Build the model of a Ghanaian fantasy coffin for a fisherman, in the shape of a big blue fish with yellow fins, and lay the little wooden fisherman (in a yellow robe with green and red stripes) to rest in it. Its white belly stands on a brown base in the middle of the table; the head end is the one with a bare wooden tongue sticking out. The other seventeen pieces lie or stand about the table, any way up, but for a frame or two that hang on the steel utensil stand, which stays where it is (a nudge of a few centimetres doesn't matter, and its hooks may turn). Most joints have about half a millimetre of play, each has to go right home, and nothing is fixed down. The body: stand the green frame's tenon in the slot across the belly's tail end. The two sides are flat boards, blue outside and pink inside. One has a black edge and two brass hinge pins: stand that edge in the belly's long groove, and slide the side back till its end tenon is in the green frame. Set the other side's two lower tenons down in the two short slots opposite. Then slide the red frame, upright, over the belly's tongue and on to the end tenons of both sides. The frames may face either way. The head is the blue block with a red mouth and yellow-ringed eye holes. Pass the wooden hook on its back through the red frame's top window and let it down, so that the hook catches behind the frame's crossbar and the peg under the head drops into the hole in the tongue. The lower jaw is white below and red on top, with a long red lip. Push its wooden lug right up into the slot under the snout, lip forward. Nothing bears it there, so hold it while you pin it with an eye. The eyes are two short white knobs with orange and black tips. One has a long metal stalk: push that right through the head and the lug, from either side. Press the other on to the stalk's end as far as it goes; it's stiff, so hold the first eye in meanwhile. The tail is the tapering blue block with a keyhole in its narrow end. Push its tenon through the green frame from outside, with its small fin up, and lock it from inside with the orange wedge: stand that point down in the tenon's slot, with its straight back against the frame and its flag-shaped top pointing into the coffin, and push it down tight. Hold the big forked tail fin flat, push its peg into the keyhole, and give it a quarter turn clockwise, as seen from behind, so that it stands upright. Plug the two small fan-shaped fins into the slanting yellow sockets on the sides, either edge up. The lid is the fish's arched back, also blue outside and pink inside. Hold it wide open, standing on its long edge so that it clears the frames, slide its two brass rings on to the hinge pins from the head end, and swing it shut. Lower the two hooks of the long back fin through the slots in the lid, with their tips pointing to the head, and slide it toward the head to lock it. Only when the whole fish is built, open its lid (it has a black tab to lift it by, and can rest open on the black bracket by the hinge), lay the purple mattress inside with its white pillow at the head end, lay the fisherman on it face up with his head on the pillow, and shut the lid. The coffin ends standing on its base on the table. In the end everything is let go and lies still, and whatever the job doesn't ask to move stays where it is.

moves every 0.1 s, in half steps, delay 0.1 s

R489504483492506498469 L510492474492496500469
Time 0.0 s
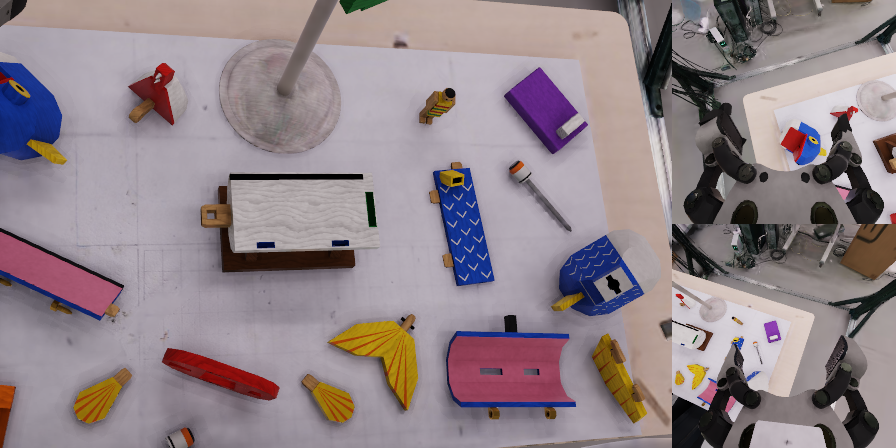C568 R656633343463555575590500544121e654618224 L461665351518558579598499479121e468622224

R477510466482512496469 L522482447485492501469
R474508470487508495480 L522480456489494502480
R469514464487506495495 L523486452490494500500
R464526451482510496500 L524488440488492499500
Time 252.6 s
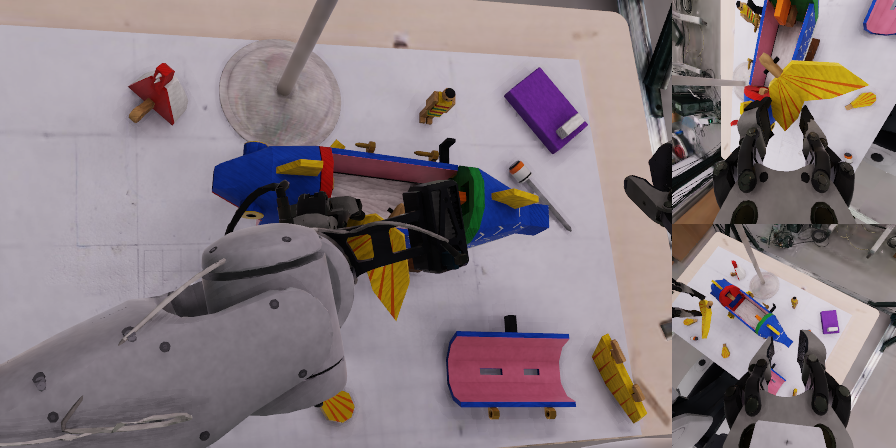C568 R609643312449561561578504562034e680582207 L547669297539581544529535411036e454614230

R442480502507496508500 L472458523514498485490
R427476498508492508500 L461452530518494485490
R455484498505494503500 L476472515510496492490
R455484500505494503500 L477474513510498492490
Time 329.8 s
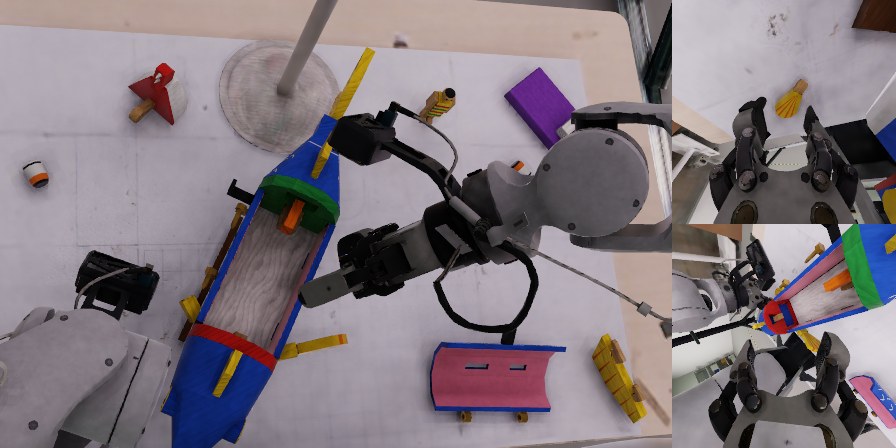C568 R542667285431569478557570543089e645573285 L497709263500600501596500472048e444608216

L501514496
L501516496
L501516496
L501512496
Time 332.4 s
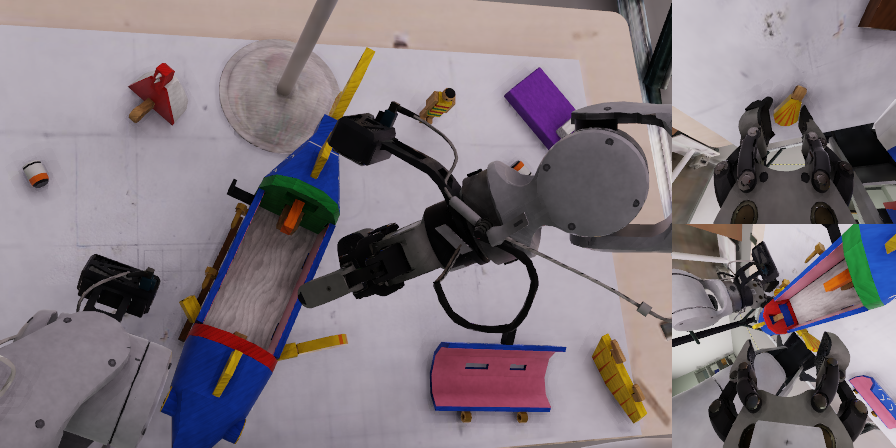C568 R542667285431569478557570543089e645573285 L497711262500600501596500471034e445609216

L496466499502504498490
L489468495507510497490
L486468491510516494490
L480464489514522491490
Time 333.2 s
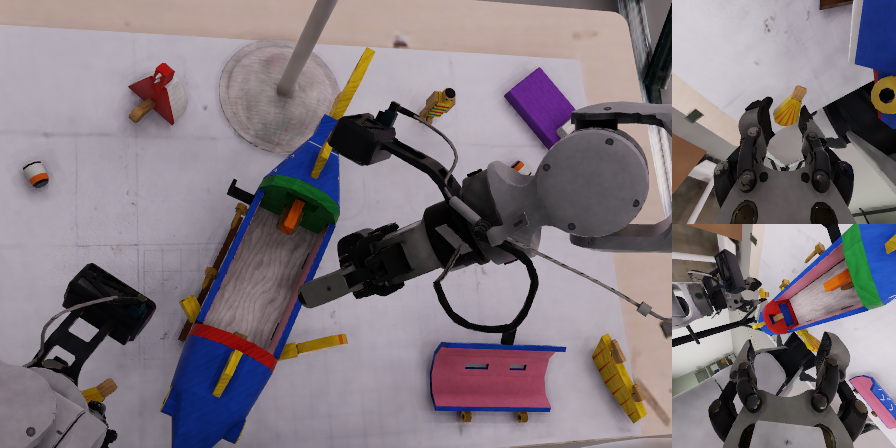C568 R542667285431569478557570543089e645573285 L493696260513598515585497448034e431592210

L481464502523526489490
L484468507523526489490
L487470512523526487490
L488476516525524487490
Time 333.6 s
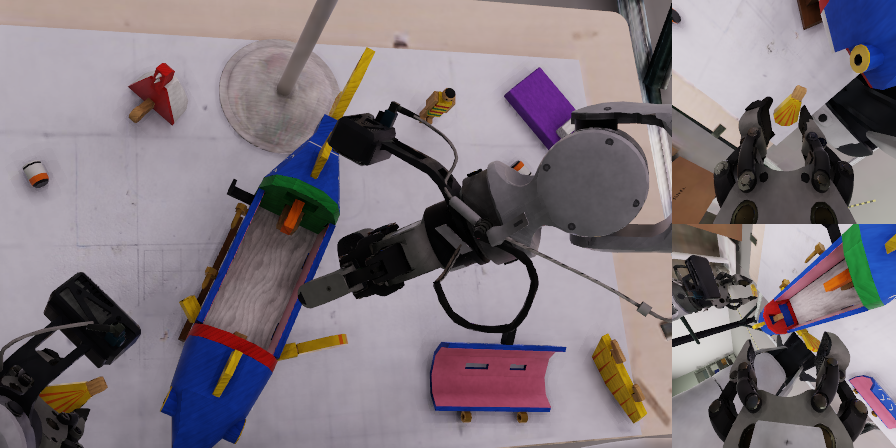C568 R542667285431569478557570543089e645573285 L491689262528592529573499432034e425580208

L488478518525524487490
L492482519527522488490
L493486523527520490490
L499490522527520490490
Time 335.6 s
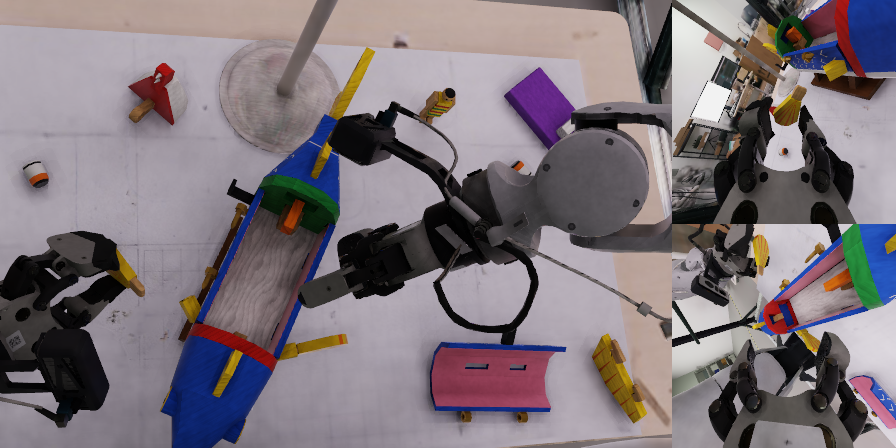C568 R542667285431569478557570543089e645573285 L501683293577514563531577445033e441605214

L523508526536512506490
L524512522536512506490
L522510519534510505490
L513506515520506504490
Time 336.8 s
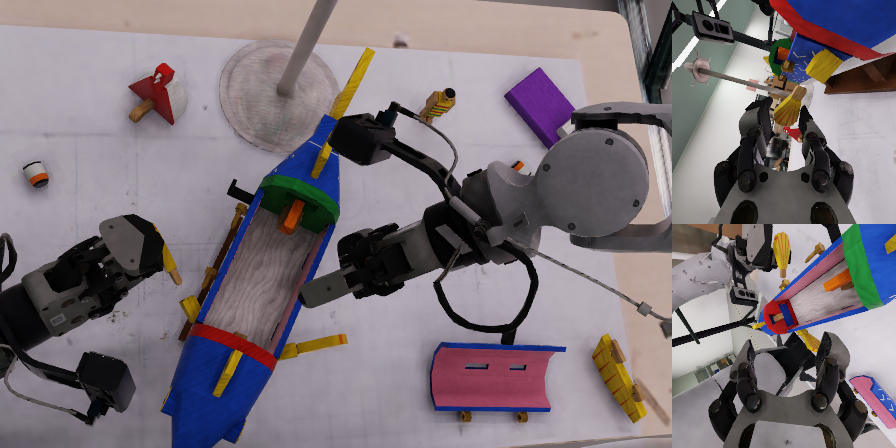C568 R542667285431569478557570543089e645573285 L510686297585496553519596477033e460618227

L501500496e505504489
Le504504491
L498498502
hold
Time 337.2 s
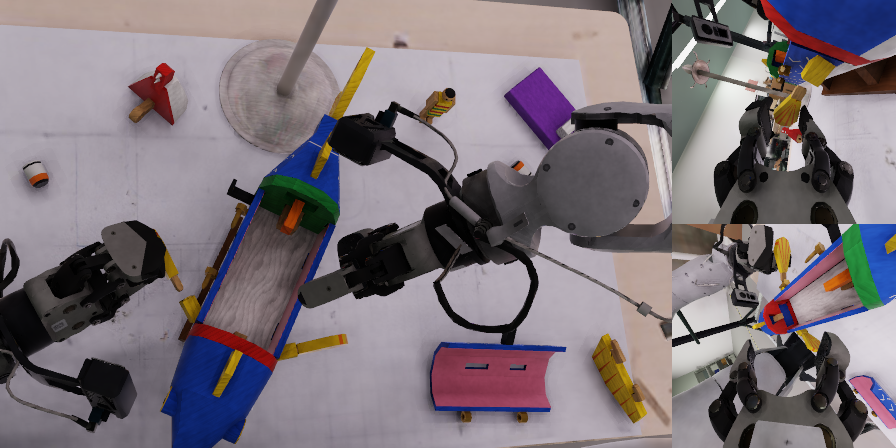C568 R542667285431569478557570543089e645573285 L510686296585496553518596477033e461618225

hold
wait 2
L500498500502500502490
L502498500503500505490
L500500498505500505490
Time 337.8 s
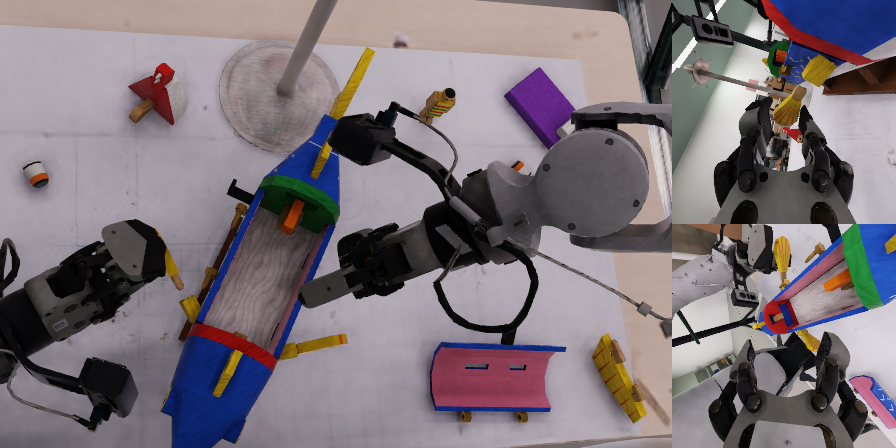C568 R542667285431569478557570543089e645573285 L510686296585497553518596478033e460618225

hold
L500502498503500503490
L502502498505498505490
L502502498503498505490
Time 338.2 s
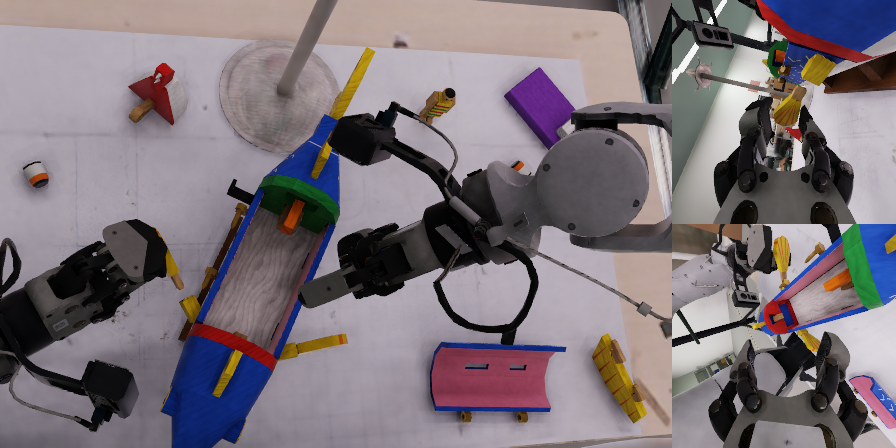C568 R542667285431569478557570543089e645573285 L510686296584497554515597481033e460618224

L501500494503500505490
Le503504486
Le508506490
L502498498
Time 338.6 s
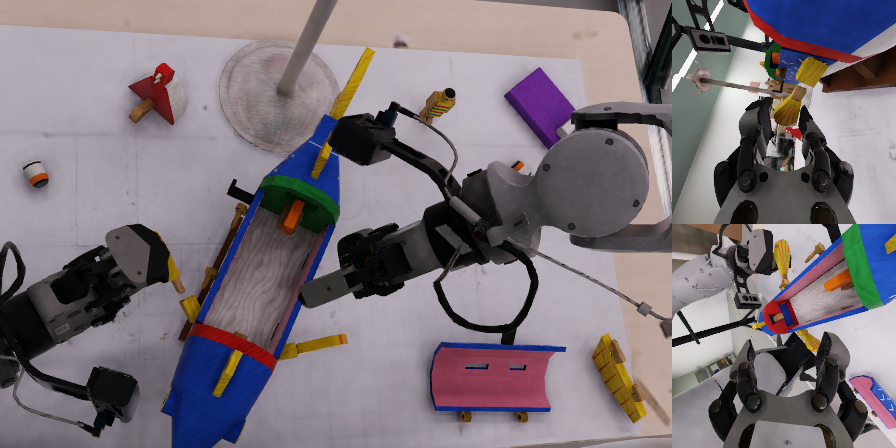C568 R542667285431569478557570543089e645573285 L510687296584499554512598483033e459618222

L508500492
L506502491
L505504489
L507504487
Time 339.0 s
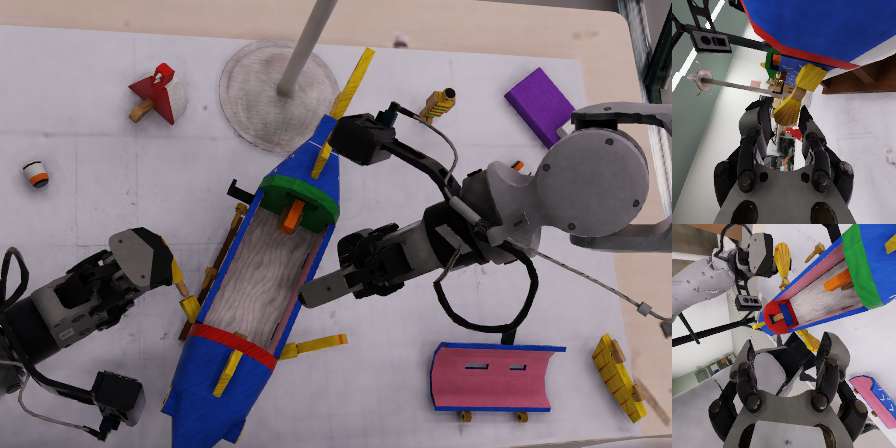C568 R542667285431569478557570543089e645573285 L511686295584498554513598483033e459618221

L506502489
L503502495e509506488
Le510506490
hold
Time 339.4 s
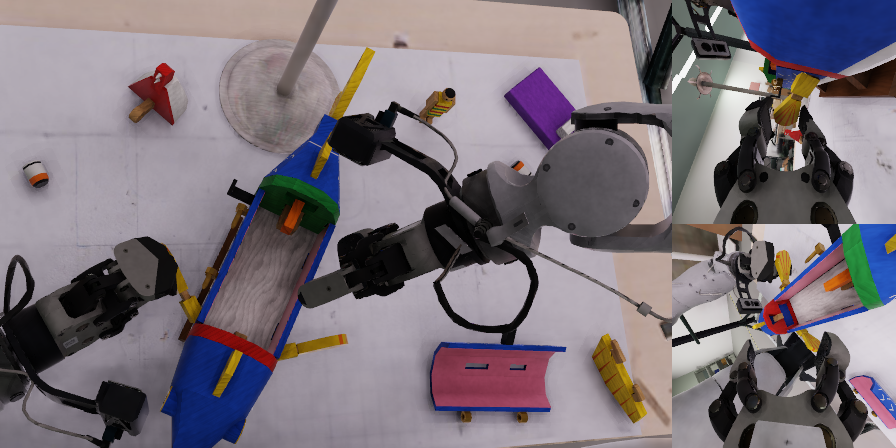C568 R542667285431569478557570543089e645573285 L513687293584499554512598483033e460619219

hold
hold
hold
L503500495500500500509
L506502491
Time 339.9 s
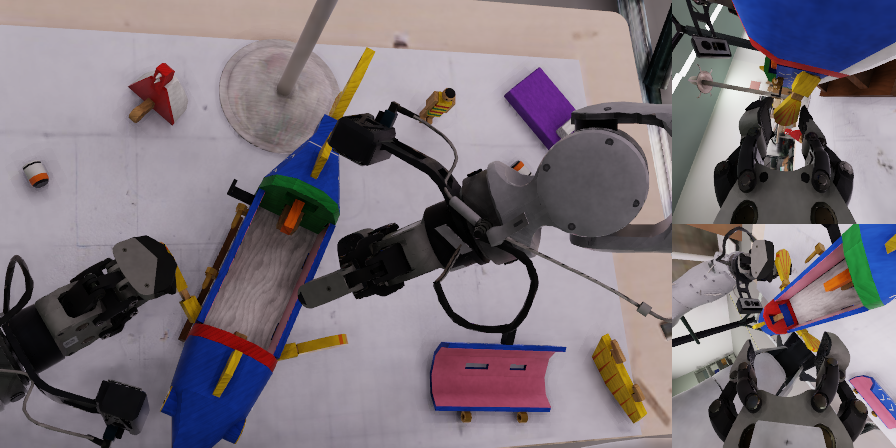C568 R542667285431569478557570543089e645573285 L512687293584498554513598483033e460619218

L509502488
L508502490
L506502491
L503500495e508504493
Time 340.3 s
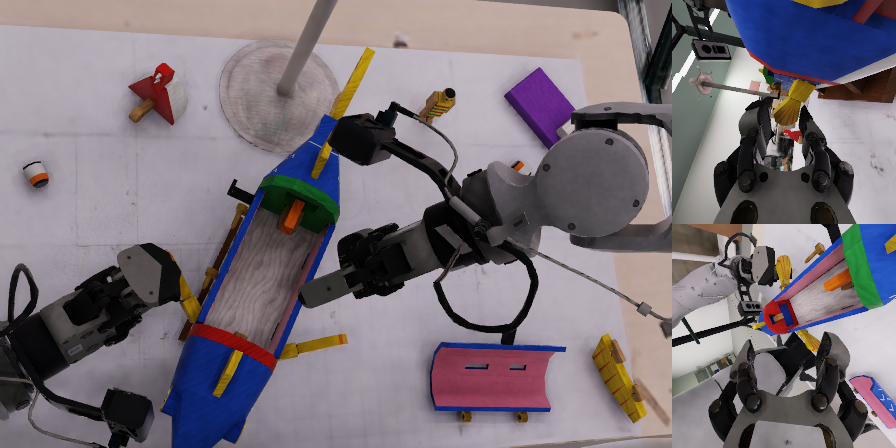C568 R542667285431569478557570543089e645573285 L514687291584498554513598483034e460619217

Le508504493
hold
hold
hold
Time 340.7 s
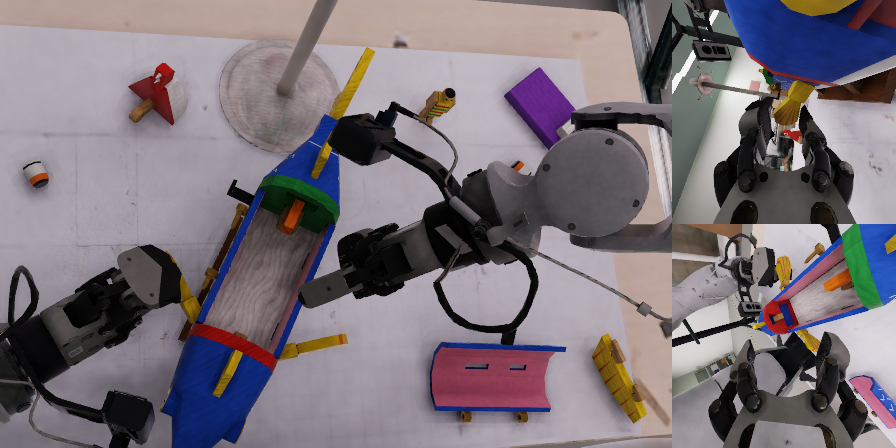C568 R542667285431569478557570543089e646574284 L514687291584498555513598483034e461620216

hold
Re513524487
Re526546473
Re531558464
Re527560461
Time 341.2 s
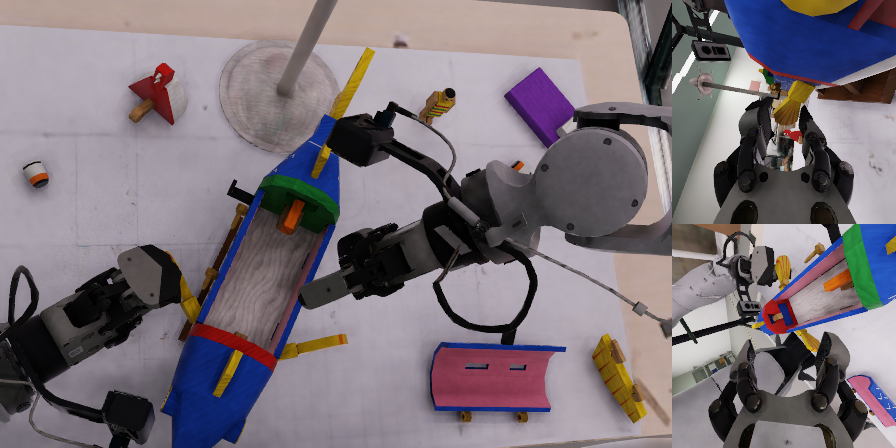C568 R542667285432570478557569545089e648579281 L514687291584498555513598483034e461620216

Re522560458
Re518560457
Re512560456
Re506560454
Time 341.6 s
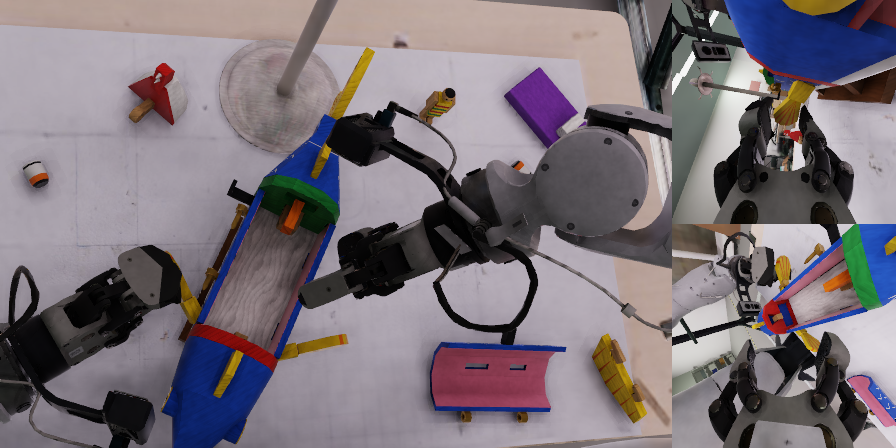C568 R542667285432570478557569545089e652591273 L514687291584498555513598483034e461620216

Re503560451
Re497560450
Re492558451
R495500497e486556452
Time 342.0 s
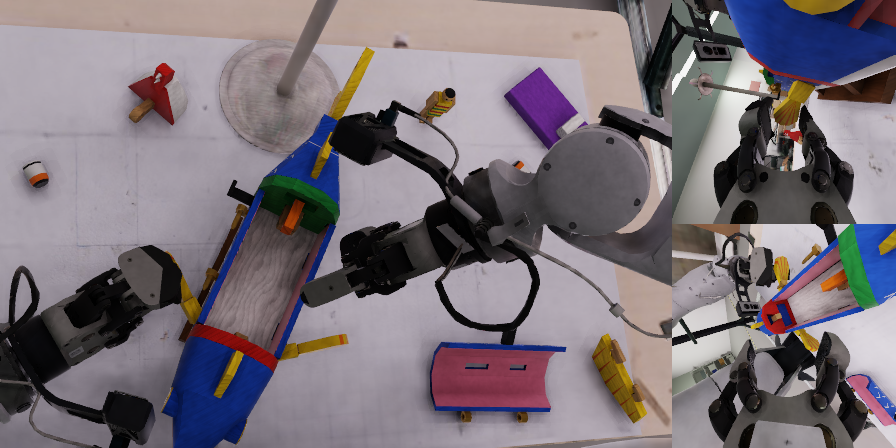C568 R542668286432570478557569544089e652603264 L514687291584498554513598483034e461620216

R495500497e480554451
R497498497e476552450
R497498497e472550449
R495498497e466548450
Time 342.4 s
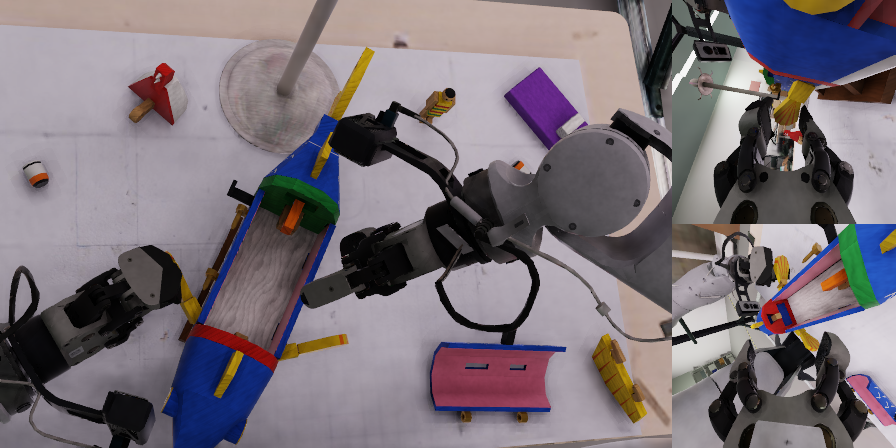C568 R543668286432570478557569544089e648613254 L514687291584498554513598483034e461620216

R493498496e462546451
R493496496e457542452
R495496497e453540453
R494496499e454532459
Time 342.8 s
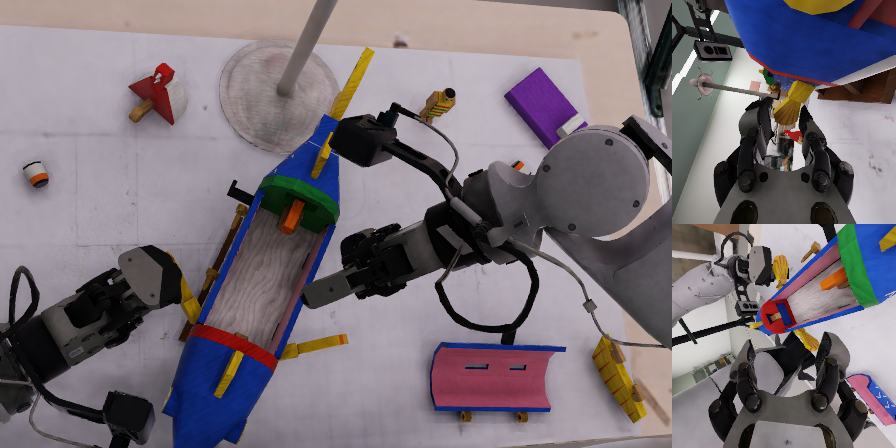C568 R543668285433571478558569544089e642621245 L514687291584498554513598483034e461620216

R492496498
R494496499
hold
hold
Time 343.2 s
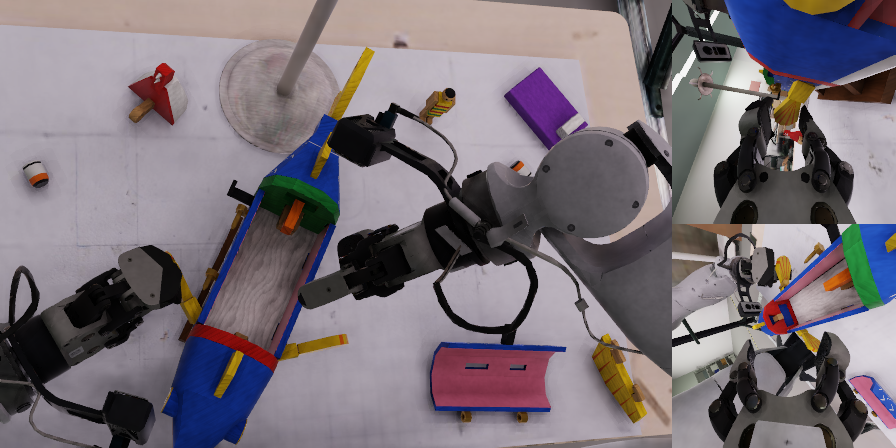C568 R542667285432569478557570543089e637625240 L514687291584498554513598483034e461620216

hold
L500502500500500500516
L500502500500500500516
L497500505500498500510
L492500507
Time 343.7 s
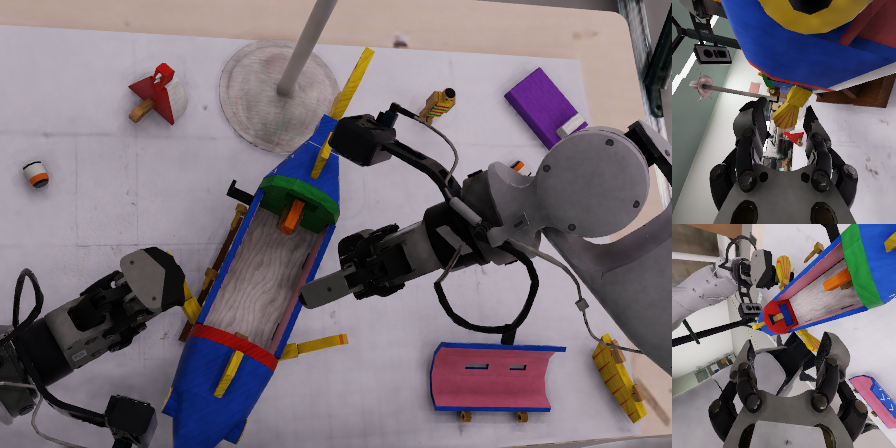C568 R542667285432569478557570543089e637625240 L515688290585498553513598483047e461620216

L492500507
L492500507
L494498509
R525504516504498491460 L483498502
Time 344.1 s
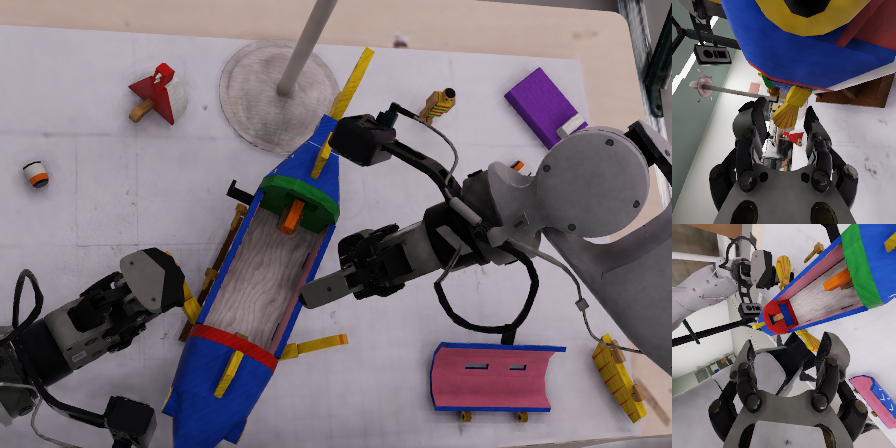C568 R542667285431569478557570543089e637625241 L515688290585498553513598483048e461620216

R552508532510494482460 L473500492
R546506533509496486468e538470539 L473502492
R545508530507498487486e544466540 L475502494
R562516536508496483495 L477500495
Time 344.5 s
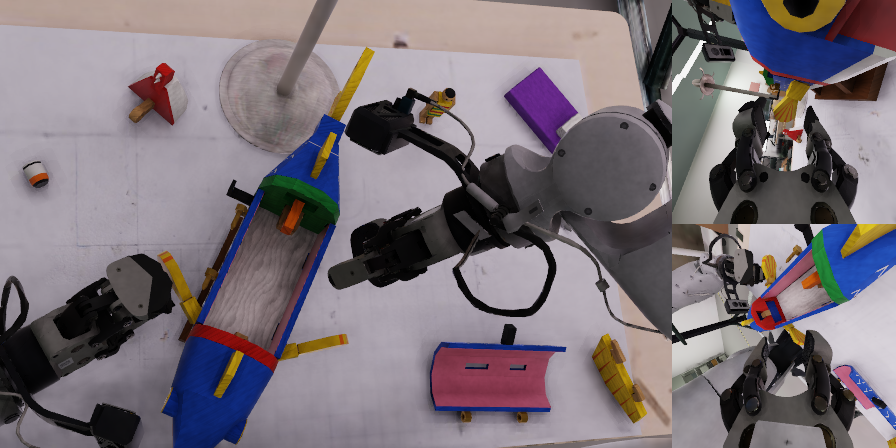C568 R549668289438576479561563548047e641622245 L512688288585498553513598483048e460619215

R568518544510496482500 L473500492
R541512527506498489500 L480500498e505502489
R540512525506498491500e531468527 L480500498e506504489
R554518532507498487500e538460533 L476500497
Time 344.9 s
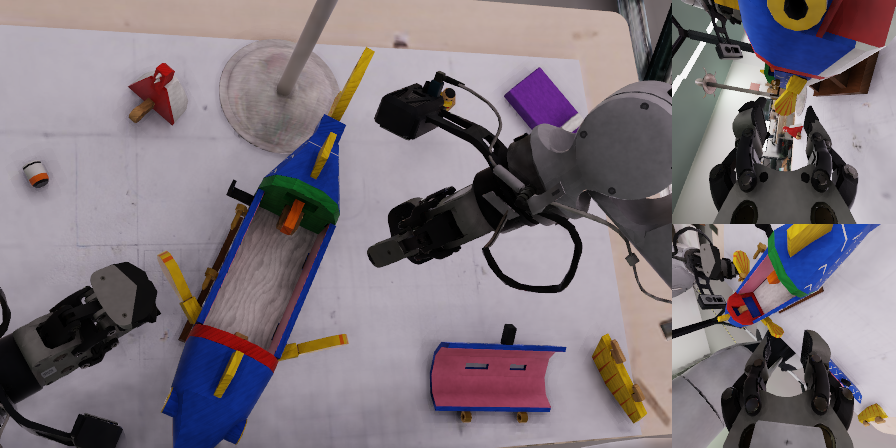C568 R558671296445582482565555553045e646617249 L509688286585498553513598483048e460619214

R574524545508498481500 L473502492
R543514528504498491500 L480500498
R540514525504498491500 L484496500497496497495
R552520532506498489500e522470519 L484492499492494492495
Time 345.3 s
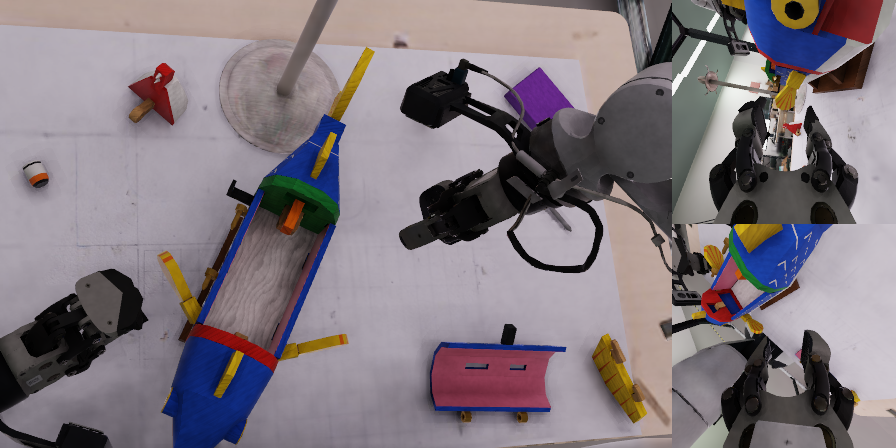C568 R568674302452587485568547556045e651612254 L506688284584498553513598482048e460619212

R567522541507498487500e526464522 L483490494490494492495
R547514527505500489500 L486494497495496497495
R543514528504500491500 L488488497492494492495
R550522532506498489500 L486480497485490486495
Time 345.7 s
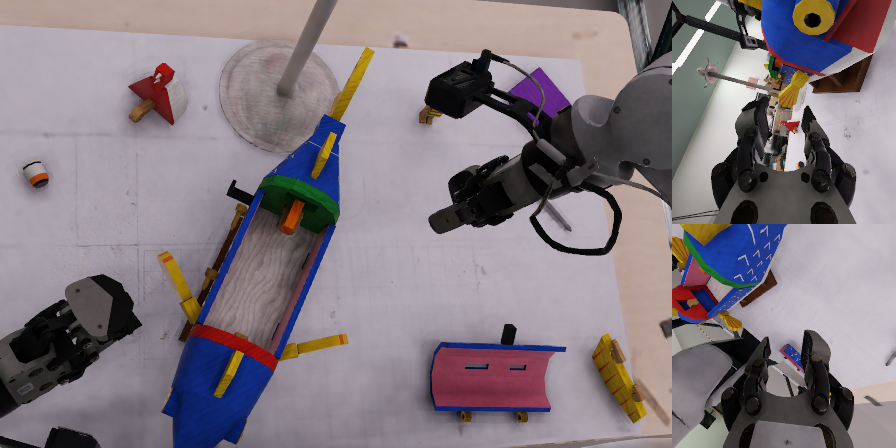C568 R578678308459590488570540559045e654607257 L504686283583497556519595477041e458618209

R565526541507498485500 L485480493483490486495
R540514523504500493500e513476515 L489488495490494492495
R540514525504500493500e513476517 L492484498490494490495
R558522535507498487500 L492476500485492486495
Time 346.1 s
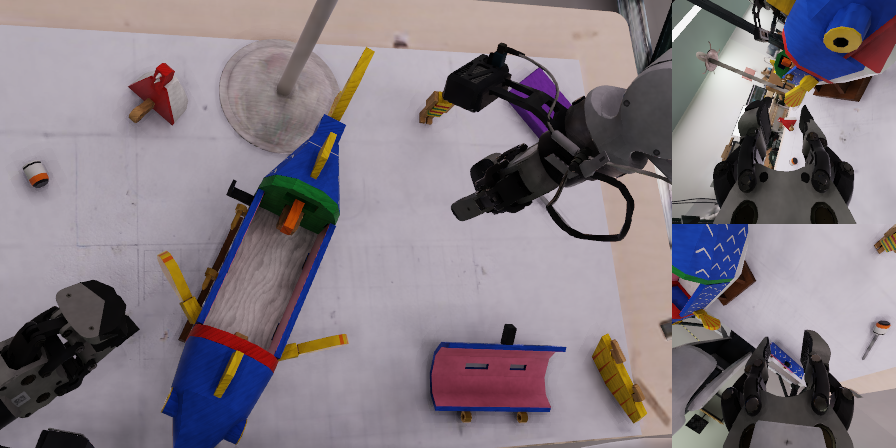C568 R586681313465593490571534562045e655605259 L503683281580495560529590468034e455616204

R567528541507498485500 L491474496481490485495
R540516523504500491500 L492484498490494492500
R538516525504500493500 L497482497490494492500
R548524533506498489500 L496474501485492486500
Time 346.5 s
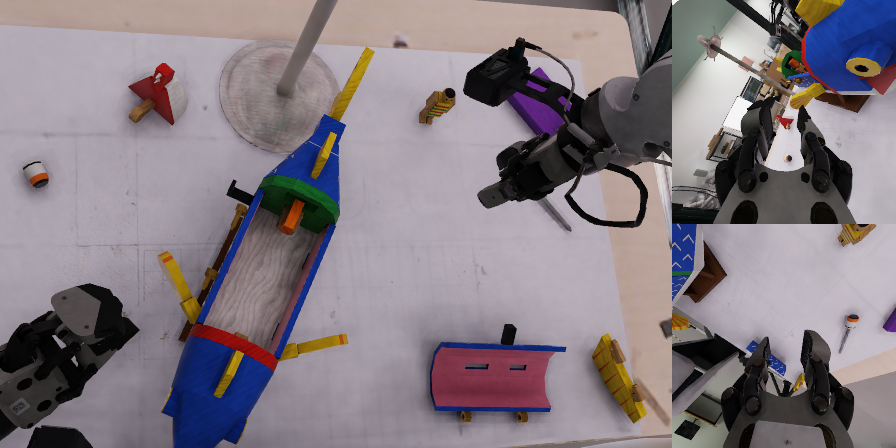C568 R596686319472596493572526565045e656603261 L502679280577495564538583460029e453613199

R561530538509498486500 L497470497483490484500
R534516522506498493500e502488511 L496482499490494492500
R536518522504498491500e499488514 L500480500490494492500
R552524534507498487500 L499474504485492486500
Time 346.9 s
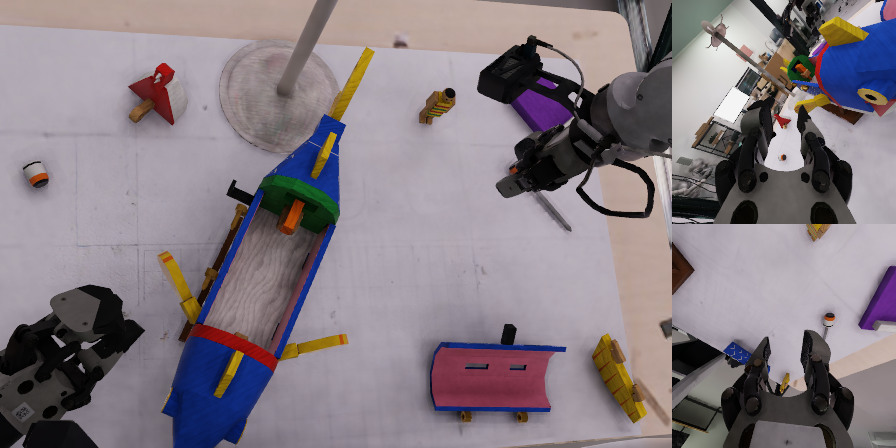C568 R605690325479598497572517567045e655602262 L503674279574495567548575454029e450610194

R561532538507498485500 L502468498481492484500
R534518522504498491500 L498482500490494492500
R532520521506498489500 L502476500488494489500
R544530532510496484500 L503468503479490483500
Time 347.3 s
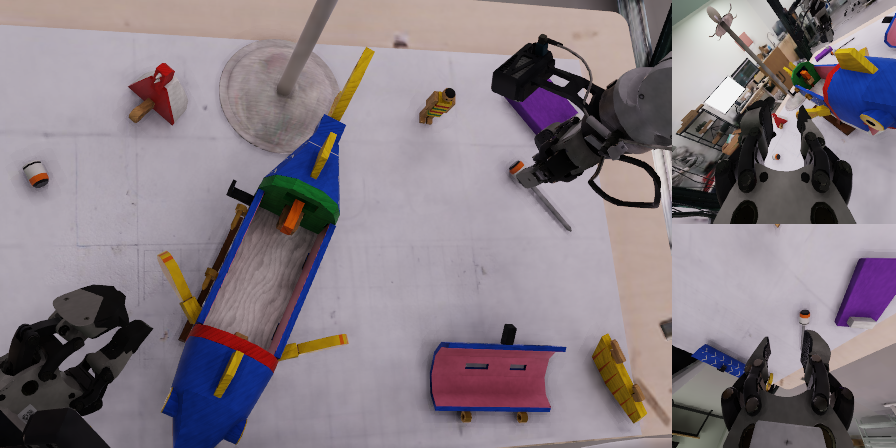C568 R614695330487599502572508569045e653601264 L504669279570495571556564449029e448607190

R542528524507498487500 L506470501483492486500
R516512510 L508468500481492484500
R503502505 L509460504474488478500
L512458501472488477500
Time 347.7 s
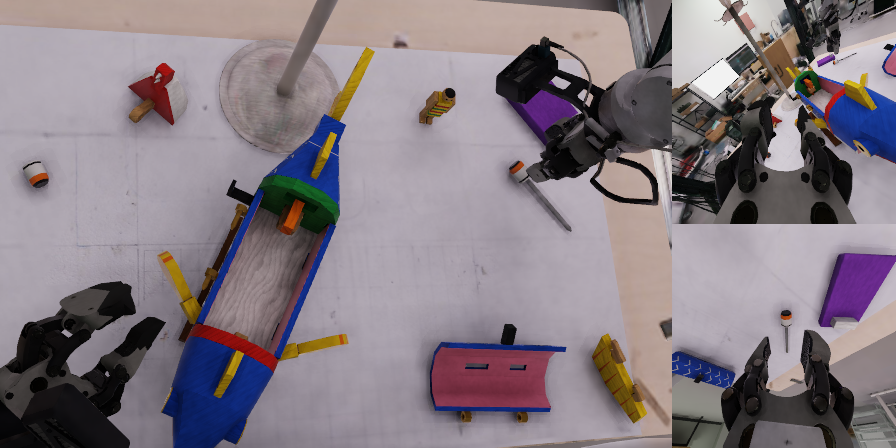C568 R620699334494600505571501570045e652601266 L506662279565498576567548444029e445602185

L512462501474490478500
L506476501485494486500
L506482501486494489500
L503484503483492486500
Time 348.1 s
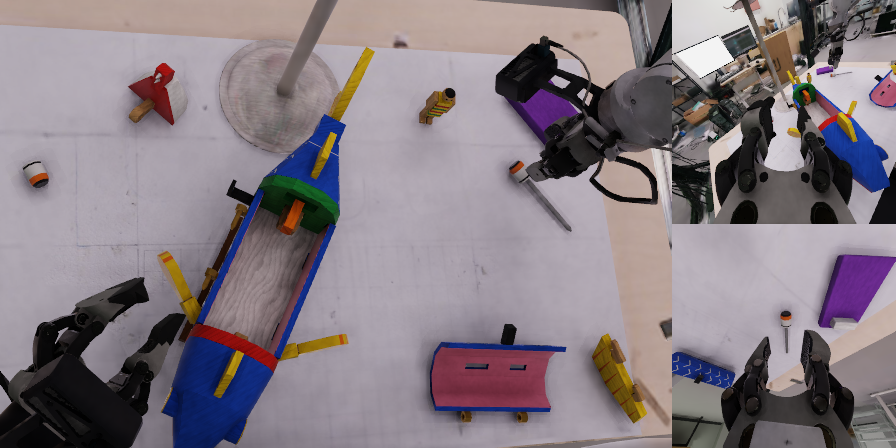C568 R620699334494600505571501570045e652601266 L509656279561501579576531442029e443597182

L506482501485492486500
L502490502490494492500
L502490502488496491500
L502490502482494488500
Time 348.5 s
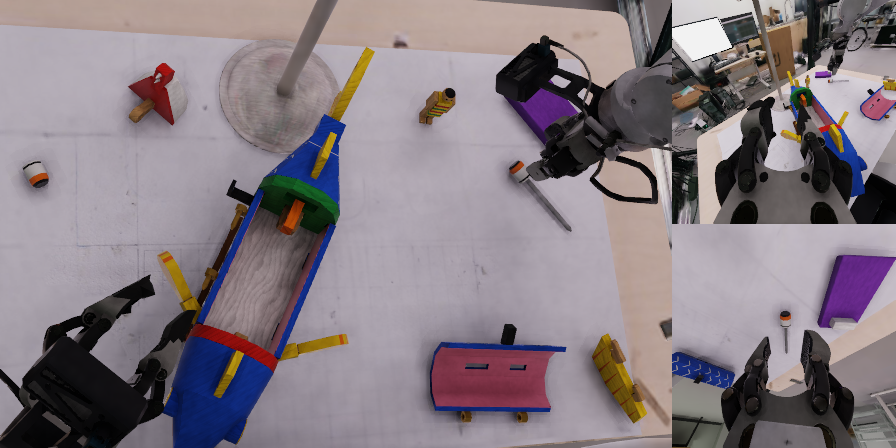C568 R620699334494600506571500570045e652601266 L511653279557504582581516443029e442595179

L504488501483492486500
L502494500490494492500
L500496502488494489500
L500496502481492484500
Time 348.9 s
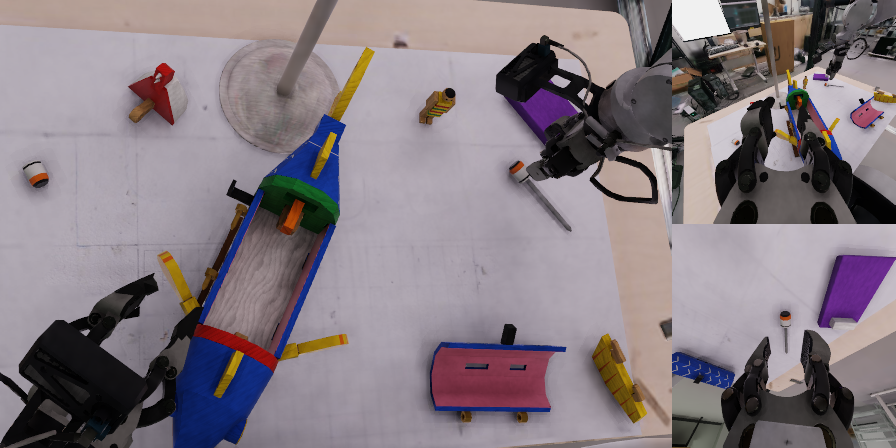C568 R620699334494600506571500570045e652601266 L512651279554508584584503446029e442593178

L500496500488496491500
hold
L495502503
L497502503
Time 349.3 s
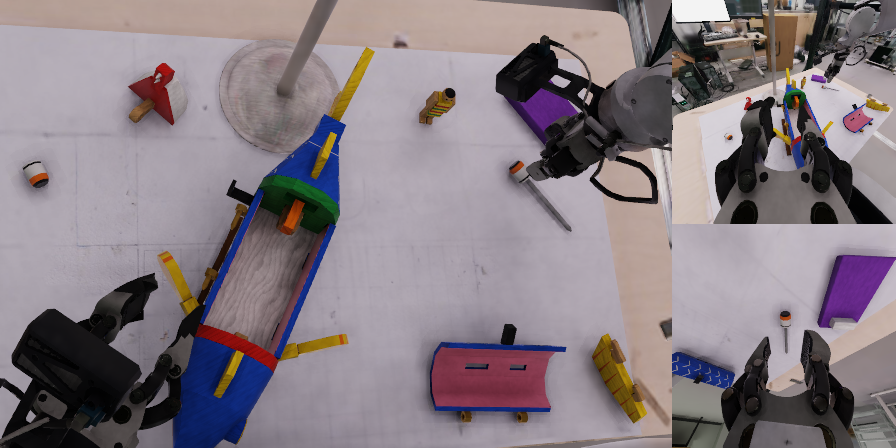C568 R620699334494600506571500570045e651601266 L512650279552511585585494448029e442592177

L497502503
L497502503
L497502503
L495502503
L498500502
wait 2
R500512500
R500524500
R498532498
R497534495
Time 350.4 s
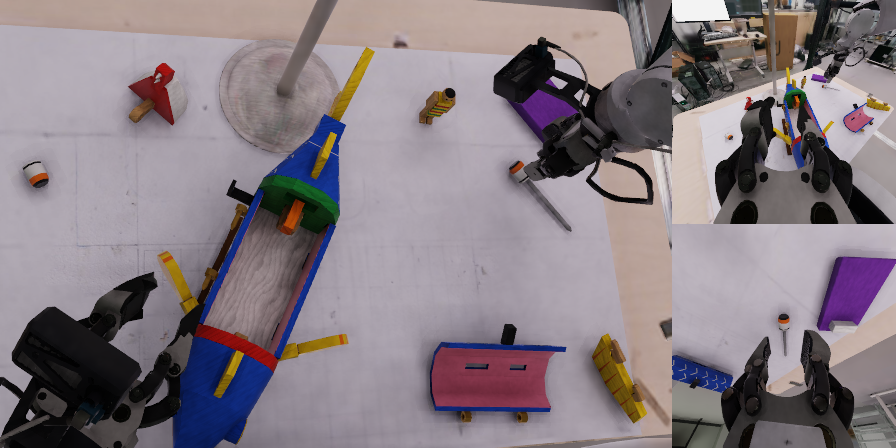C568 R620702335494600506571500570045e650602266 L512650279552511584585494448029e442592177

R497532495
R498526498
R498522498
R498514498
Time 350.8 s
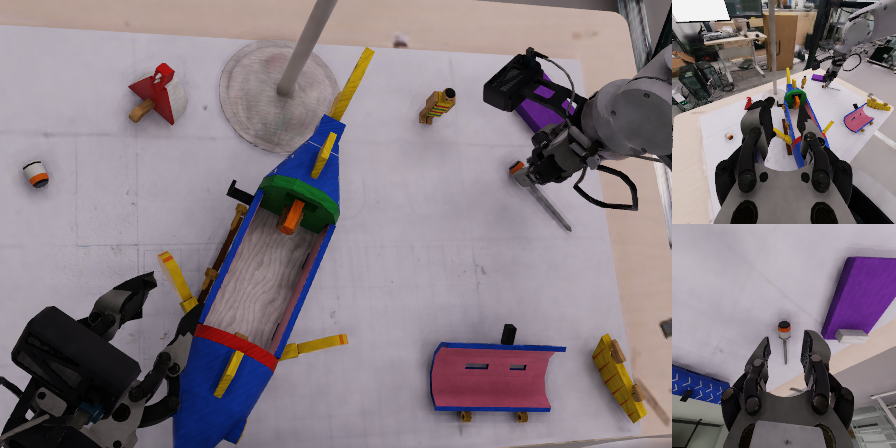C568 R620707335494600506571500570045e647604267 L512650279552511585585495448029e442592177

R499512496
R498514498
R499518496
R499518496
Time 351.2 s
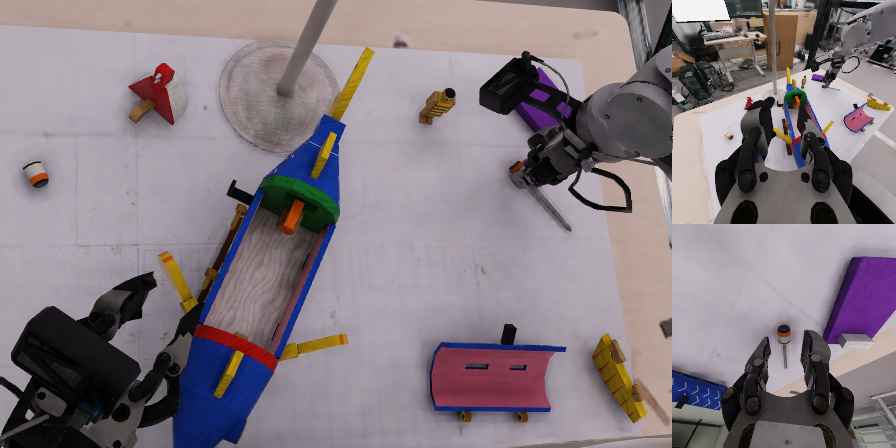C568 R620709335494600506571500570045e645605268 L512650279552511585585495448029e442592177

R499512496
R498506498500500500460
R498502498500500500460
R501502496500500500469
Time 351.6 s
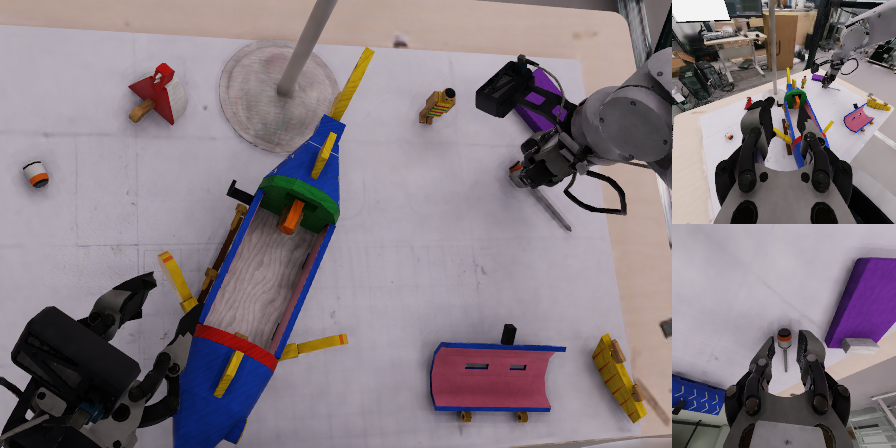C568 R620711335494600506571500570025e644605268 L512650279552511585585494448029e442592177

R501502496500500500483
R501502496500500500483
R500502498500502500483
hold
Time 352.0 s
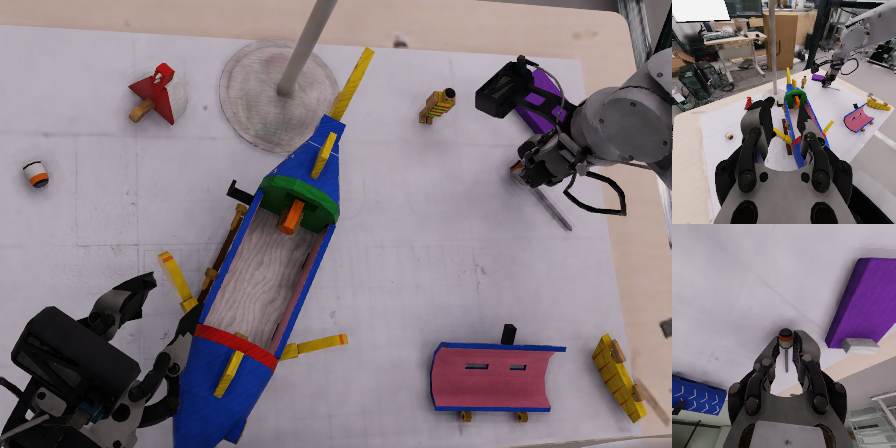C568 R620711335494600506571500570018e644605268 L512650279552511585585494448029e442592177

R501502496
R501502496
R499502496
R499502496
R499502496
R499502496
R499502496
R501502496
hold
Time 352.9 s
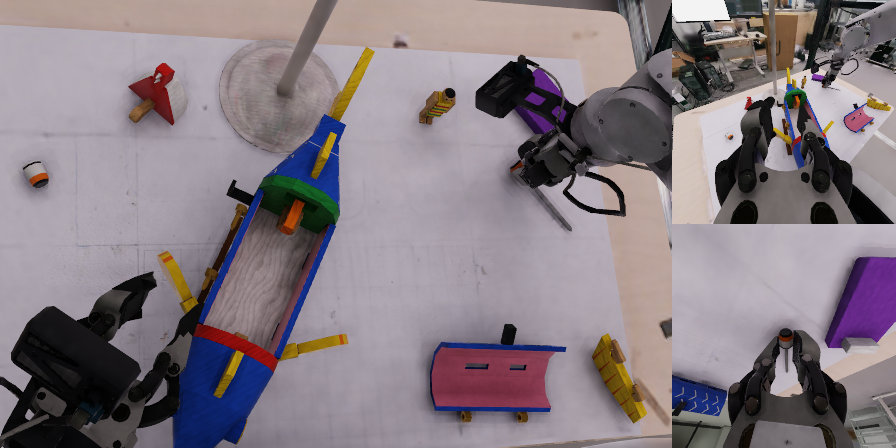C568 R620711335494600507571500570018e644605268 L512650279552511585585494448029e442592177

R500488498
R500474498
R500464502
R499464504502500502490
R480458498503504513490
